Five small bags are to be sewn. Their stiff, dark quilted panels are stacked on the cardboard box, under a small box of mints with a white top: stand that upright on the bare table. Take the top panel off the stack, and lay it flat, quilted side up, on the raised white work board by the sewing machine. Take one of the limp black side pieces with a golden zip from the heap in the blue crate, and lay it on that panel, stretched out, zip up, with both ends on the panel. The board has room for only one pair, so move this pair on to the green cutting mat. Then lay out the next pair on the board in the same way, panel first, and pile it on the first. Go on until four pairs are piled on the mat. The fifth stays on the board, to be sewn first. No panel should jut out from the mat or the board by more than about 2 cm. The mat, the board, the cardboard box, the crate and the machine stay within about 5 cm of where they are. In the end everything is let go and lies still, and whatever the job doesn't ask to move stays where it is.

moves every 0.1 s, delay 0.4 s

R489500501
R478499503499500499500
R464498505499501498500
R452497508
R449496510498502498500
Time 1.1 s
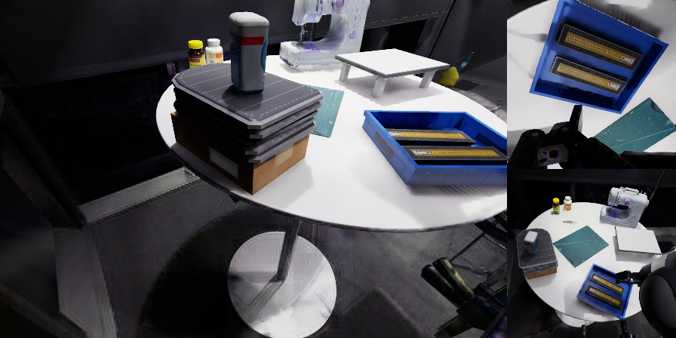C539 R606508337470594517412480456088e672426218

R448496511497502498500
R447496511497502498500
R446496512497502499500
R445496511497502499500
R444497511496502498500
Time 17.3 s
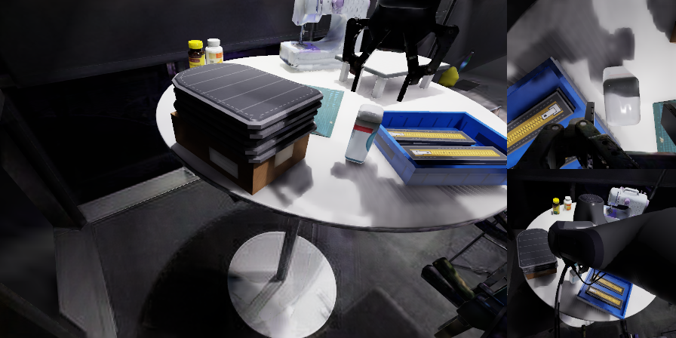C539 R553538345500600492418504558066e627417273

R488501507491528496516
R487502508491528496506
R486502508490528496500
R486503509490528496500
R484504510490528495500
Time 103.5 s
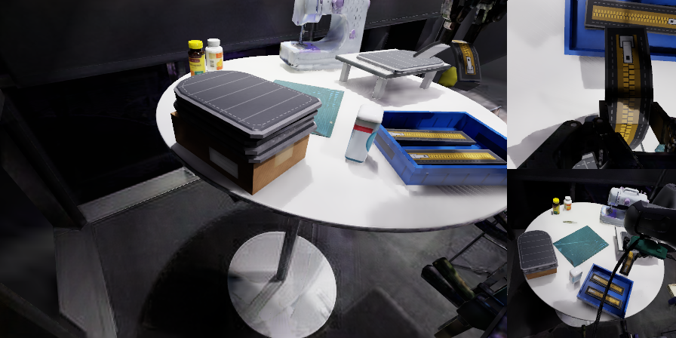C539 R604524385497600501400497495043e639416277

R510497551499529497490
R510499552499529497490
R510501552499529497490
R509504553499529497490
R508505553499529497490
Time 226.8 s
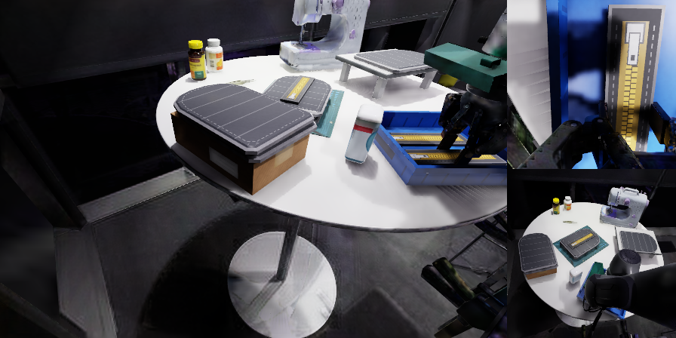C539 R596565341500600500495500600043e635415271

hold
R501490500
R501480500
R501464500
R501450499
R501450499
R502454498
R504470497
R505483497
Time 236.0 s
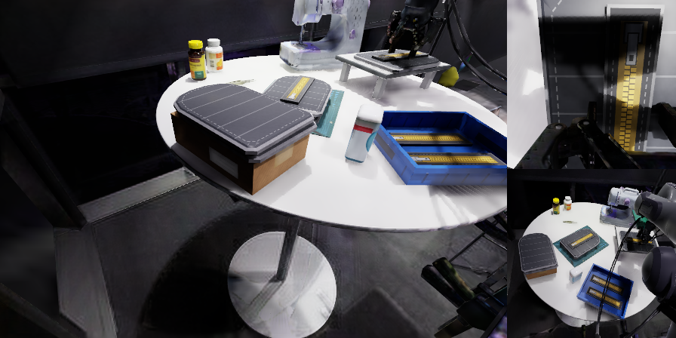C539 R611545439500600500457500590063e629451323

R501499498
R501499498
R501499498
R501502498
R501505498
R501507498
R500510498
R500509498
R500507499
R500506499
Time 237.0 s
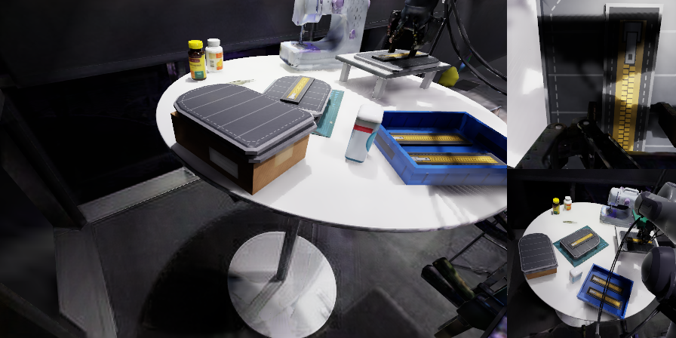C539 R611545439500600500457500590063e629451323

R500506499
R502506496
R504506492
R504506492
R505506489
R506506487
R507506486
R506506486
R505506488
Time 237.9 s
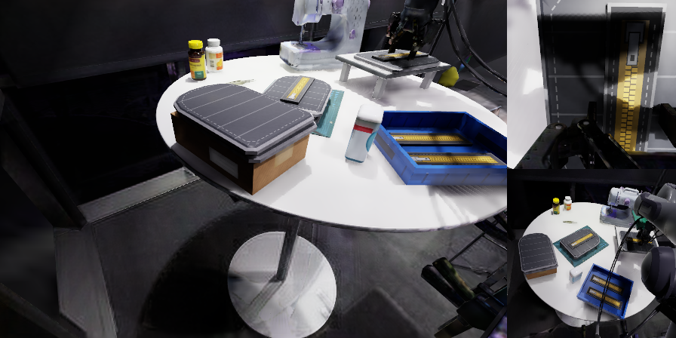C539 R611546438500600500457500590063e629451323

R503504492
R501502495
R501502496
R501502496
R501502496
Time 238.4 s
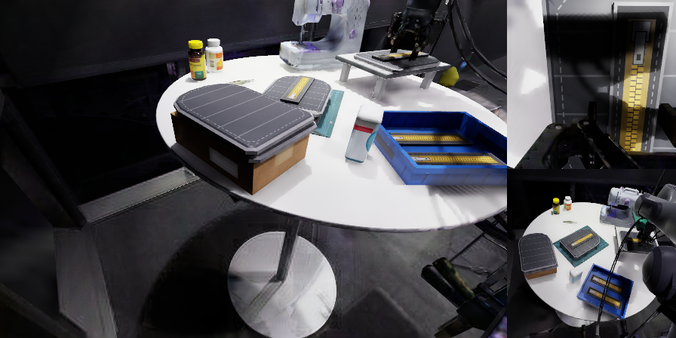C539 R612546437500600500457500590063e629450322

R501502496
R501502496
R501502496
R501502496
R501502496
R501502496
R501504497
R501506498
R501506498
R501506498
R503505493
R506506488
R508506484
R509506483
R508506484
R506506488
R504505491
R502505497
R500504501
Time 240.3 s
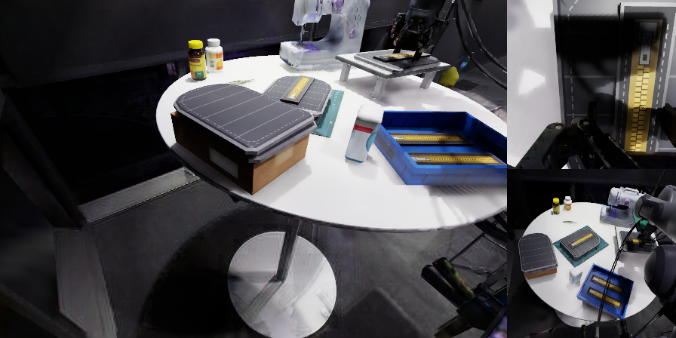C539 R613546435500600500458500591063e629447320

R499503504
R497502507
R497502508
R497502508
R497502508
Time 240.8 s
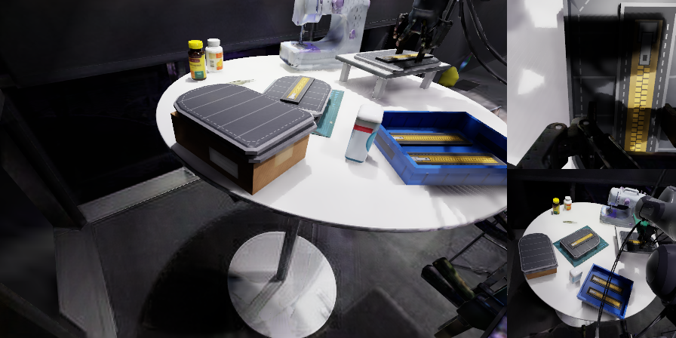C539 R613546433500600500458500591063e630445319

R497502508
R497502508
R497502508
R498502507
R499502506
R499502505
R499502504
R500502504
R500502504
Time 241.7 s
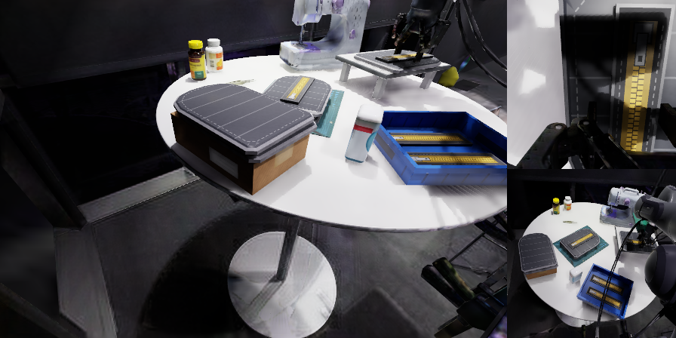C539 R613546434500600500457501590063e629447320

R497500507
R495498510
R493498514
R491498518
R493498516
R494498514
R496498510
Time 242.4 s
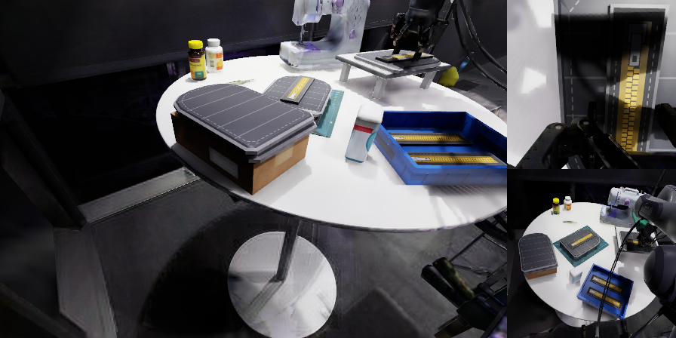C539 R612546435500600499457501590063e629448321

R497497508
R499486505
R500475502500503502500
R502468497500507507488
R504463491499512512488
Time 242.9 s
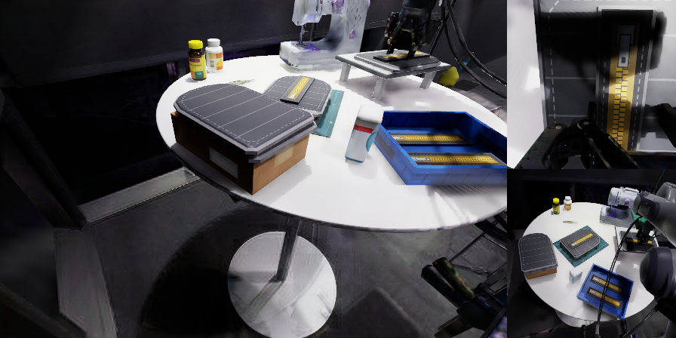C539 R610546439501600499456501590063e628453324

R506463484498516518491
R508464478497519522500
R508467473496521523500
R506470470496521523500
R503473470496522523500
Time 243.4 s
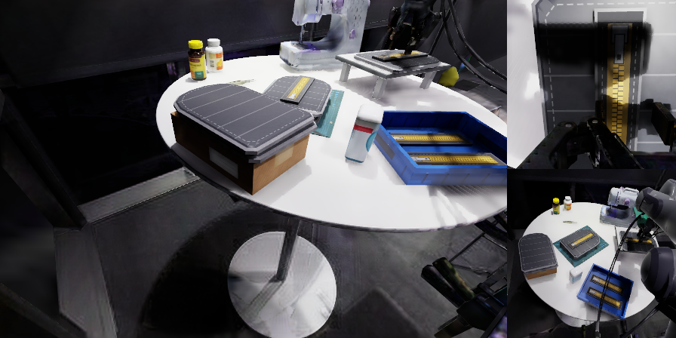C539 R610541440496600499459499591050e630452323

R501476470496523522500
R501479472496524521500
R502481472496524520500
R503483473495524520500
R504484474495525519500
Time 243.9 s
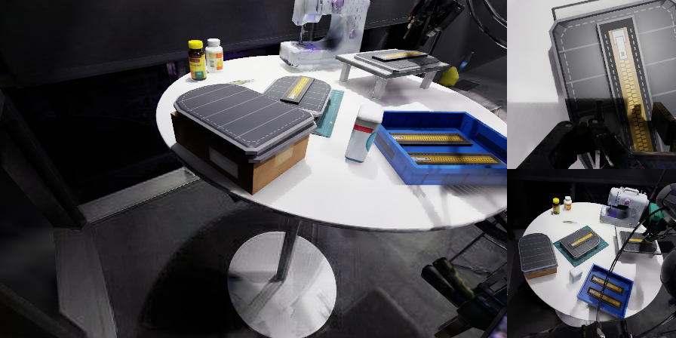C539 R614534434470595497481497598050e638444319

R505486475494525519500
R505487475494526518500
R504488476493526517500
R504489477493526517500
R504490477492526517500
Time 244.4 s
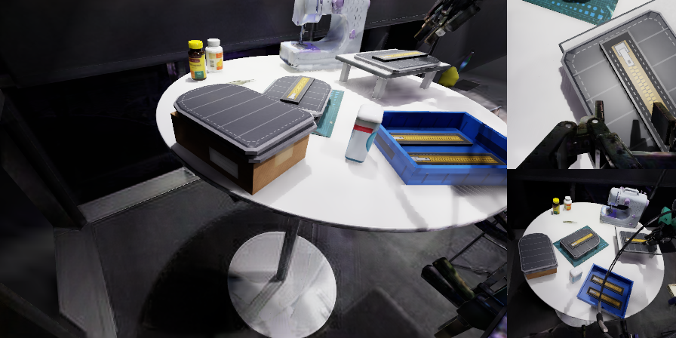C539 R615532428448585501507502600050e644437314

R505491478492526516500
R506492479491526516500
R506492480491526516500
R506493481490526515500
R506494481490526515500
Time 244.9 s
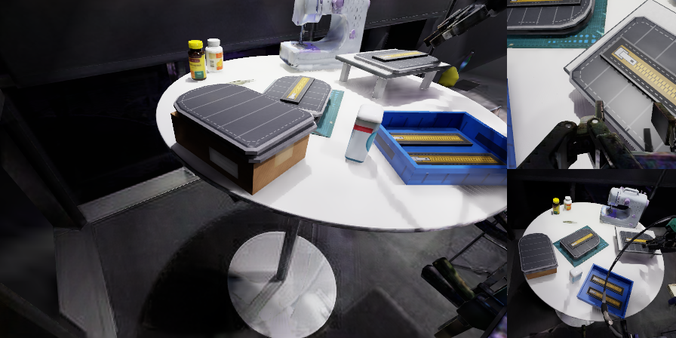C539 R617533423432572511531516594050e648432309

R506495482489525515500
R506496482489525515500
R507497483488525515500
R507497484488525515500
R507497485487525515500
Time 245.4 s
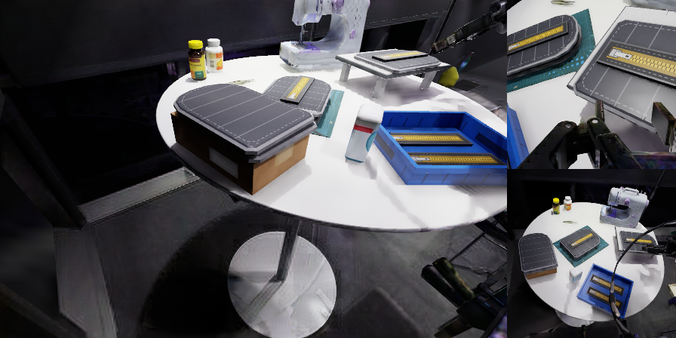C539 R619535419423560523550534580050e650430306

R507498486487525515500
R506498486487525515500
R506498487487525515500
R506498487487524515500
R506498488486524515500
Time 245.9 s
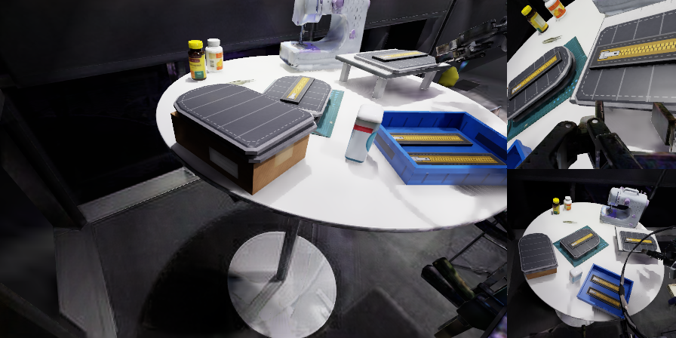C539 R620539416420548537560554559050e652429305

R506498489486524515500
R506499489486524515500
R506499490486524515500
R505499490486524516500
R505498491486524516500
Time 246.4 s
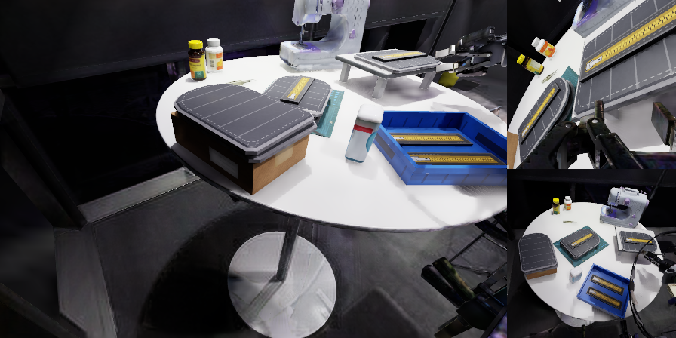C539 R621542415424539552560573534050e652428304

R505498491487523516500
R505498492487523515500
R504498493487523515500
R503498494486523516500
R502497494486523516500
